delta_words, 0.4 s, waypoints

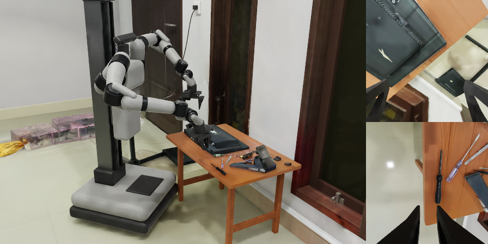R 102 690 1549, 25 96 13, 85 -28 45, 19. L 53 643 2028, 1 100 3, -95 0 31, 89. Camera 816, 0 34 94, 100 0 0

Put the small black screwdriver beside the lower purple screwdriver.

R left 8 up 3 near 2 tipleft 1 open 1 L right 0 tipaway 0
